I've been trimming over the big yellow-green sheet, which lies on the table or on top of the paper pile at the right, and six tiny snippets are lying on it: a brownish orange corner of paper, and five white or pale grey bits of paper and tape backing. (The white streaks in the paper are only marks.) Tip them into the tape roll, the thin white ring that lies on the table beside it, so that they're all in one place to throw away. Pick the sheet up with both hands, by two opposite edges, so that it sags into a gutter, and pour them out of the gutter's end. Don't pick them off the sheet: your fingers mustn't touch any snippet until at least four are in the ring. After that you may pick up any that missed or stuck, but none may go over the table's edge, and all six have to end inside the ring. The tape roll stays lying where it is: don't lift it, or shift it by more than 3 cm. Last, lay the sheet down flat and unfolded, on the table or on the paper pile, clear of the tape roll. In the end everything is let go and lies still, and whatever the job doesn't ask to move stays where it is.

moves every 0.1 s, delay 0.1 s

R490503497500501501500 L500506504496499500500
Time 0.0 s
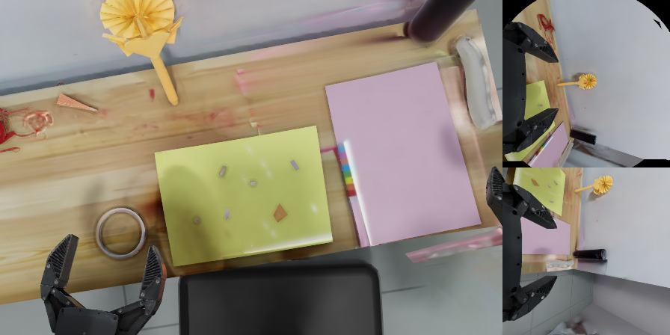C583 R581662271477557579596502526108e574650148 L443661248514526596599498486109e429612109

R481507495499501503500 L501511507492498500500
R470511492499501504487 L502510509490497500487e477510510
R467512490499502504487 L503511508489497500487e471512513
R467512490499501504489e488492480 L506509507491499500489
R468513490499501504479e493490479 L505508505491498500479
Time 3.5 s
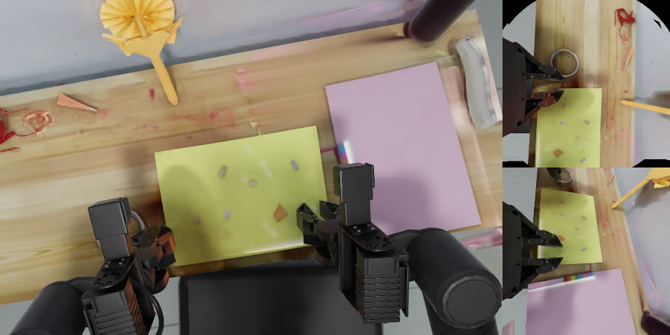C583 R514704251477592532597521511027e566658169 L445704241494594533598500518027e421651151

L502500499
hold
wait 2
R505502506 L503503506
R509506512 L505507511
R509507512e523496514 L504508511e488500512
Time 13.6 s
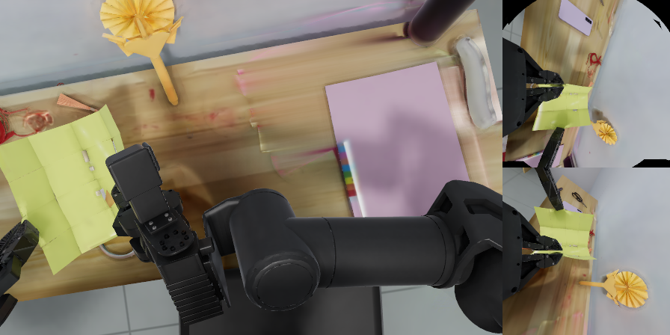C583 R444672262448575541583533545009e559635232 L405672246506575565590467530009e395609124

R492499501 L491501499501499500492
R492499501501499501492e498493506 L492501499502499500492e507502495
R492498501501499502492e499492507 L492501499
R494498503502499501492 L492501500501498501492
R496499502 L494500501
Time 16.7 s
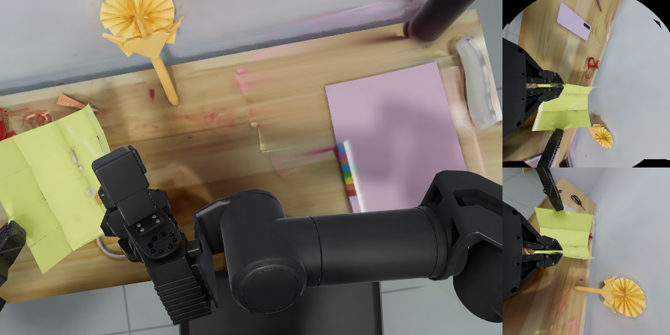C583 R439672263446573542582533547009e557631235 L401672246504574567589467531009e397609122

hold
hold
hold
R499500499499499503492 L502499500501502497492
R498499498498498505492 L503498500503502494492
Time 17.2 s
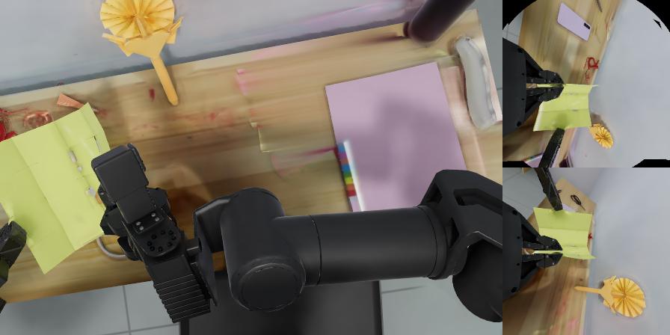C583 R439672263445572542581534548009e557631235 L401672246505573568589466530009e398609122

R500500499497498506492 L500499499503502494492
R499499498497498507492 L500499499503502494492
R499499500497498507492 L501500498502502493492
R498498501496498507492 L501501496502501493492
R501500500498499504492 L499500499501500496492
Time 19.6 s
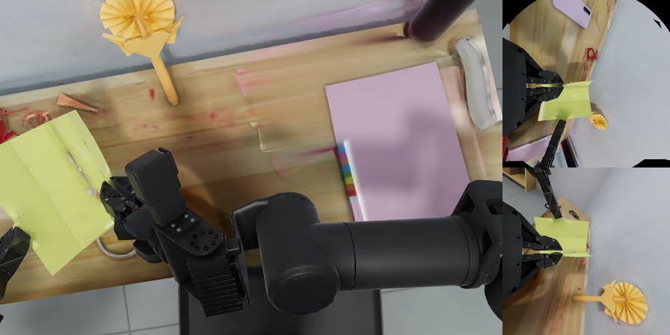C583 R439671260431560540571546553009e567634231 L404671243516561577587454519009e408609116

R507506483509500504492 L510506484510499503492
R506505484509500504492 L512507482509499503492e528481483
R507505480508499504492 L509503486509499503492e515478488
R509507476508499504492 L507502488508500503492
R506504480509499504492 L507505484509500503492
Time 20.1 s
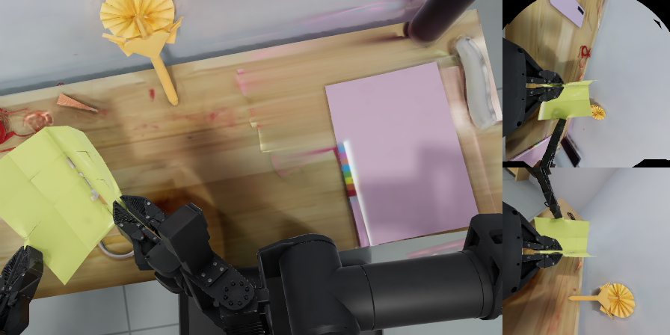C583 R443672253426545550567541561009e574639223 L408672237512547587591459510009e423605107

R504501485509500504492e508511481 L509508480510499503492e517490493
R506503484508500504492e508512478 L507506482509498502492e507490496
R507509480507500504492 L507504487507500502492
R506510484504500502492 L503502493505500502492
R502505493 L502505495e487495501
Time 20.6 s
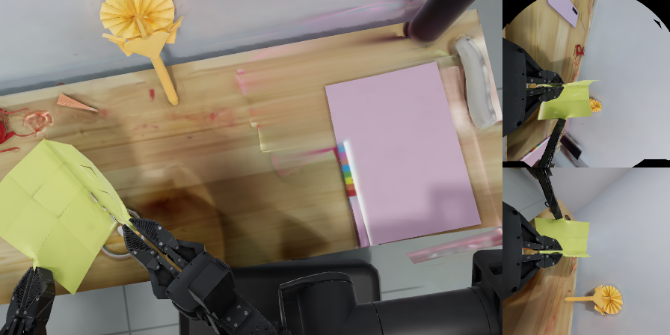C583 R446674245423531556564535568009e578644214 L411673230509532594593464503009e430602105

R498496503 L502506496e478491502
R499498501 L502504497
R500500498 L499499502
R501503496 L499496503e477490504
R500501500 L500499500e473489506
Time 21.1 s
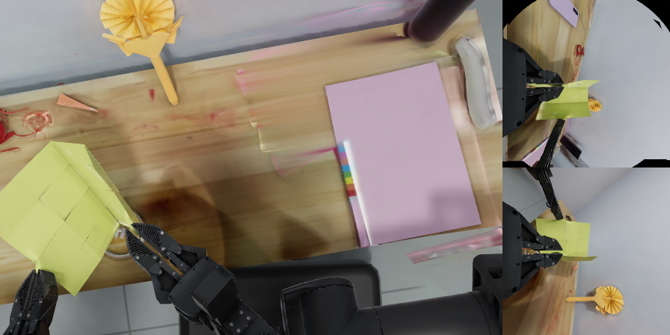C583 R446673245423531556564535568009e579645213 L411673230508532595593464504009e425600106

R499497503 L504506496
R498495504 L502508494
R498494504 L501504497e487496504
R499498501 L499501500e482494506
R500500498 L500500501
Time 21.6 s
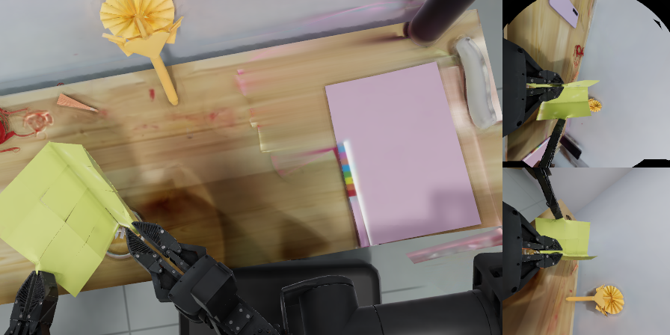C583 R446673245423531556564536568009e579645213 L411673229508531595593464503009e417597107

hold
hold
hold
hold
hold
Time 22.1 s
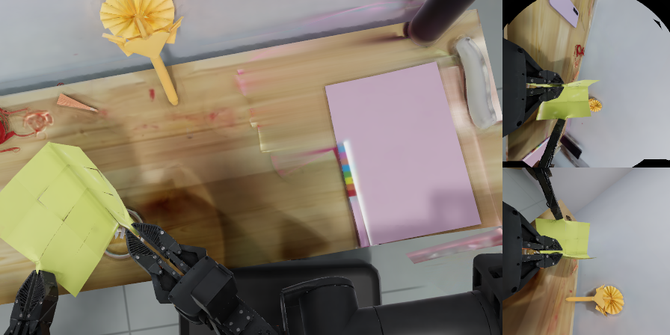C583 R446673245423531556564536568009e579644214 L411673229509532594593464503009e414595108

R498491506496500498492 L499491506495500498492
R497482511491500496492 L498481512491500496492
R505474515489502496492 L509479515488503495492
R515479514487504495492 L518486514484504495492
R527488511488506492492 L528492512484505498492
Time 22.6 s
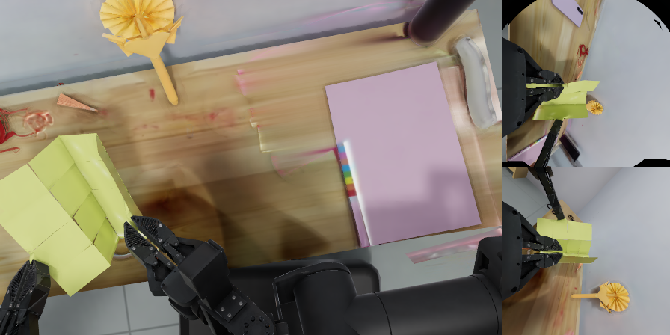C583 R448669247427545552568541560009e579641218 L412669234511545588590458510009e406586111

R534493509490508490492 L535496511485504500492
R520495504495505494492e505499498 L523498506492502500492
R520496503496505494492e504502496 L524497507493503502492
R530502501492508491492 L528503506488502504492
R523499502495506494492 L528497509493503502492
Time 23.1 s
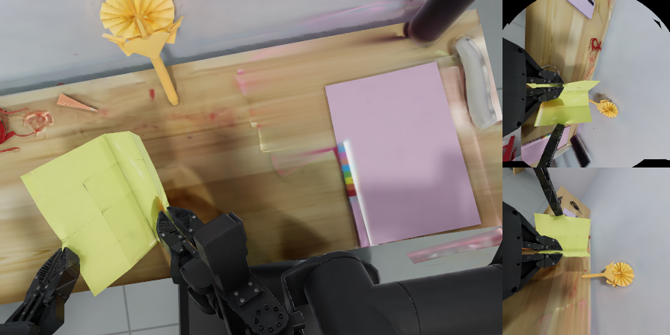C583 R462668250442564551581538545009e582638220 L424669237513566574591462517009e393582121

R524500503495505494492 L528498509494503502492
R532503503493506491492 L531504508490502504492
R528501505495505492492 L532501510492503503492e465527553
R526504505495505493492 L532503511493504502492e466526567
R530508506494505492492 L533508511491504503492
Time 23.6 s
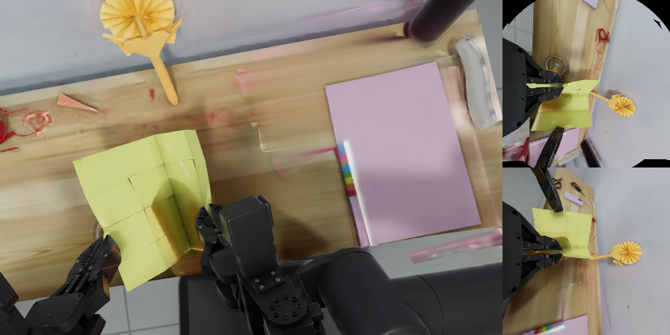C583 R476671251458577548590530532009e586636221 L438671241511578562594471520009e377592144

R532509507493506492492 L534510512491505503492
R532509509492505494492 L532511514491505503492
R532511510491504496492 L530514513489505503492
R533512512491505497492 L530516513488505505492e536465625
R520506509496503498492 L520508511495504503492e526488562
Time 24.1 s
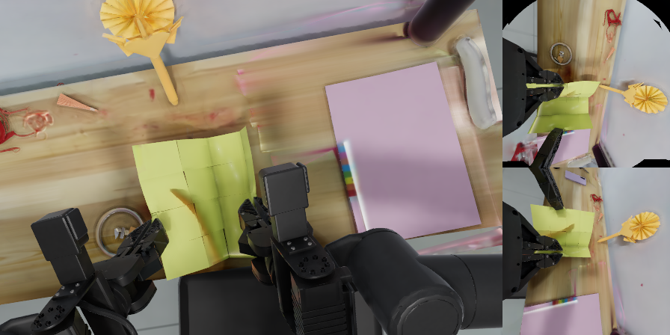C583 R494677253471589536595523519009e594630221 L456677247510590542596480520009e372587203

R518509508498502499492e514486501 L512510508497503502492
R523517506496502499492e519484497 L505520505495501503492
R532522508495503498492 L507521509496502503492
R529523506497502498492 L498524504497501504492
R528524505 L491525502499500505492
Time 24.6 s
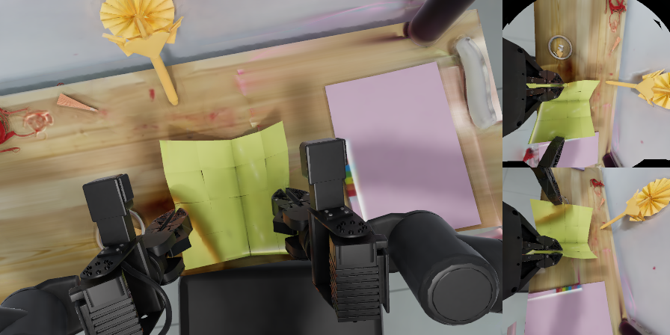C583 R504685256474591532596523514009e602625218 L460685249508593536597485517009e381585222

R527526502500501499492 L486527498499500506492
R518517500 L490517498499500504492
R514520499 L488520498499499504492e502512502
R512525501 L485526499499499505492e504516503
R516528500499501499492 L485528498499499506492
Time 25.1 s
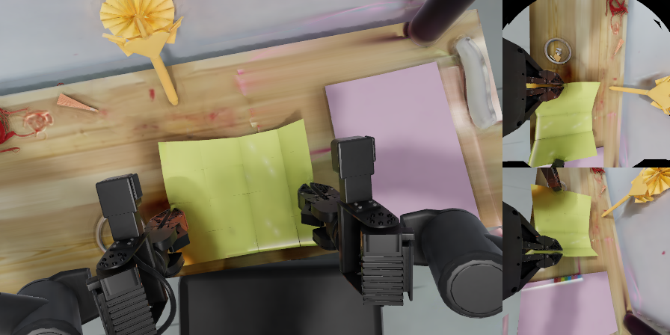C583 R513695258475591533597522513009e608623213 L455696249501594534598493517009e385589226

R512521499 L489521499500499505492
R508517499 L492518499
R504515500 L494516499
R503514499 L496514500
R501511499 L497512500
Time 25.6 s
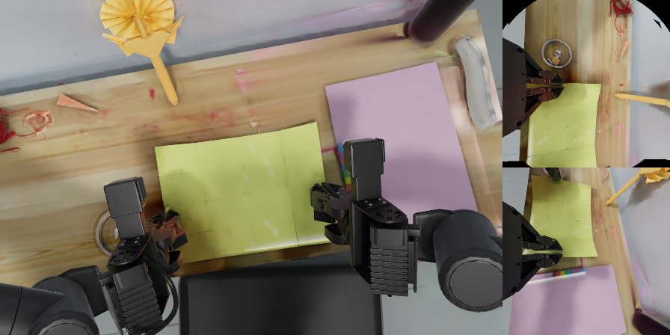C583 R518705259476591533597521512009e609623210 L451705248496594534598498518009e387595229

R500508499 L497509500
R499507500 L497507501500500501492
R499506499 L497507501
R499506499 L498507501
R499506499 L498507501
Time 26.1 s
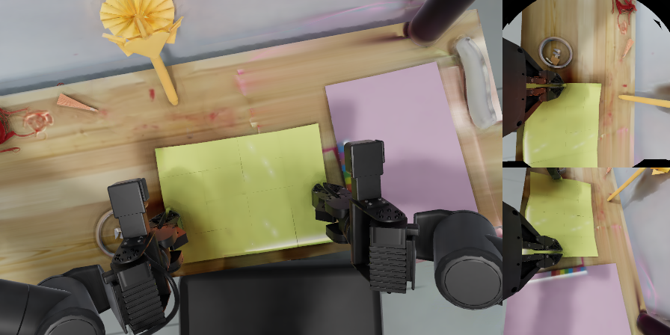C583 R519709259476591533597521512009e608624210 L450709248495594533598499518009e389597229

R499505499e498506497 L498505501
R499502499e498505497 L498503501
L499501502
R498499501 L499500502
L499500502
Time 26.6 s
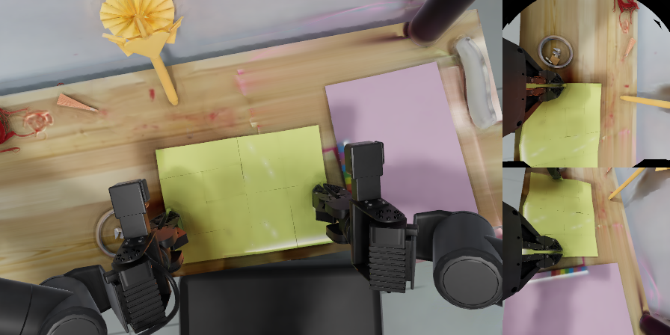C583 R519710258476592532597521512009e608625209 L450711247495594533598499518009e389598229

L499500502
L499500502
hold
hold
hold
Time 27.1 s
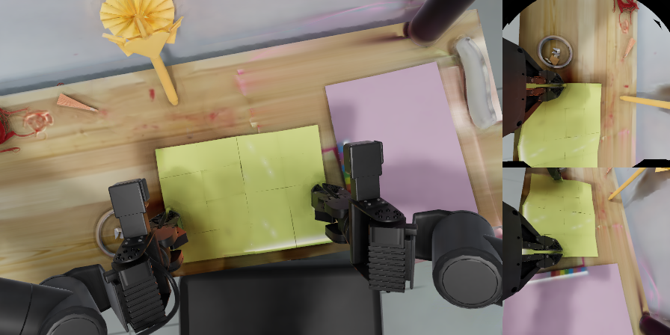C583 R519710259476591532597521512009e608626209 L450711248495594533598499518009e389598230

hold
hold
hold
R500500500500501500518 L500500500500500501518
R500500500500501500518 L500500500500500501518
R500500499500500500515 L500500499499500500515
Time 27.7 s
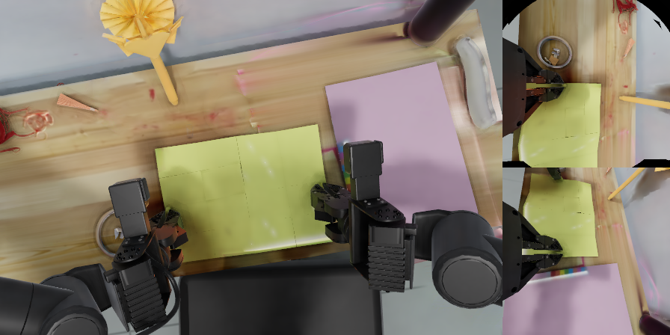C583 R519710259476591532597521512015e608626209 L449711248494594534598500518015e389598230

R500501499500500500506 L500501499499500500506
hold
hold
hold
hold
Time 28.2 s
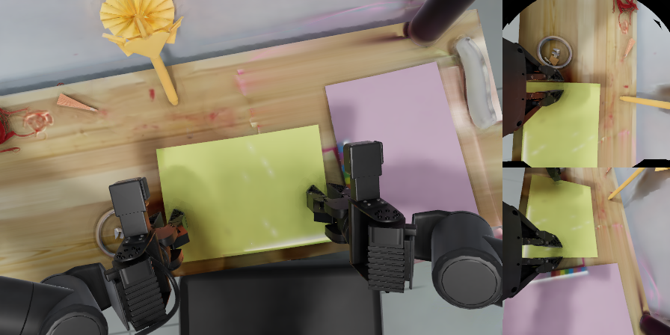C583 R519710259476591532597521512025e608625209 L449711248494594533598500518025e389597229

R500494500 L499493499
R501488500 L497486499
R507477503501500500528 L488477497502500500529
R512470505503500499528 L480472494503500500529
R515469506507500499540 L473473490505499500540
R516472505510500500533 L471475492508499499531
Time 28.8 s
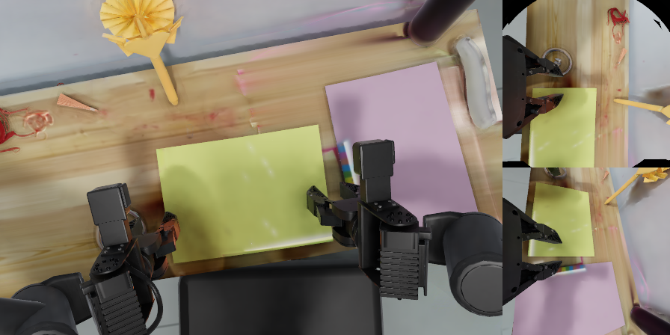C583 R521701259476591535597521513051e612621207 L444701247494593537598499518052e382592221

R518474503511500500540 L470477489509499500540
R517475501510500500534 L471476490510499500532
R514472500507500500528 L475472490507499499528e480477445
R511470500505500499516 L480468493505499499516e497455488
R507480502503500499507e506493492 L488476499504500500508
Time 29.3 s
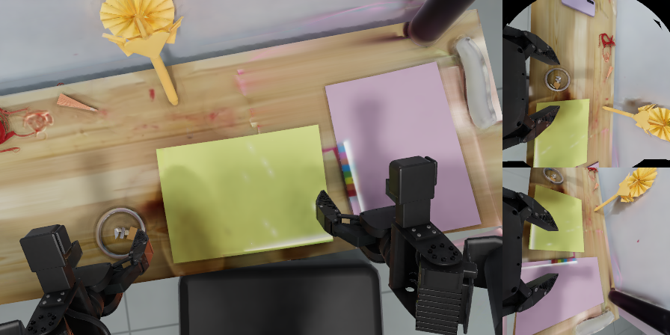C583 R529688260476584549597519516104e619613200 L431689242495586550598496517103e369584197

R503492503e502500495 L493491499
hold
hold
hold
hold
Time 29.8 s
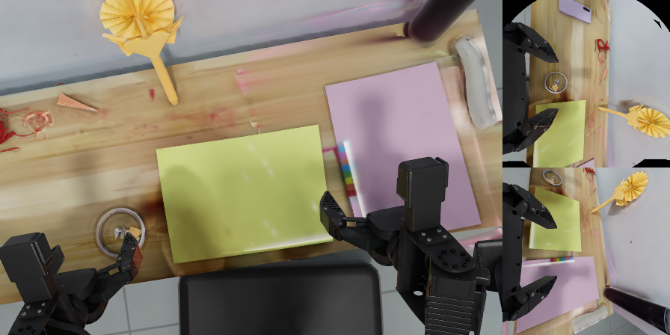C583 R530684261476583550597518516108e621611199 L428685242494585552598496517108e370576199

hold
hold
hold
hold
hold
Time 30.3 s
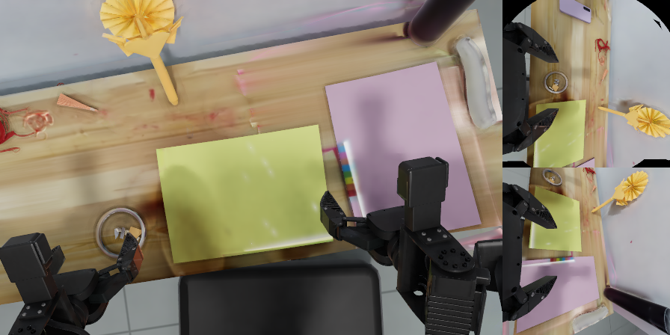C583 R530684261476583550597518516108e621611199 L429685242494585552598496517108e370576199

hold
hold
hold
hold
hold
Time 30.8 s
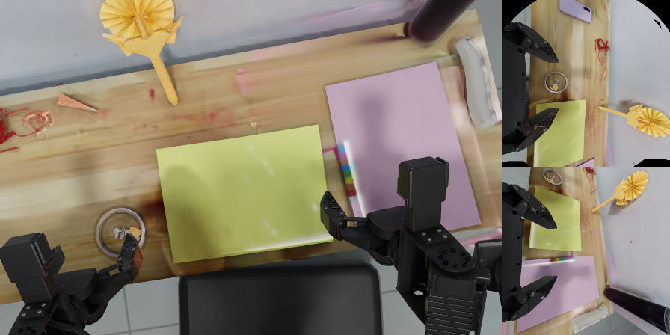C583 R530684261476583550597518516108e621611199 L429684242494585552598496517108e370576199

done
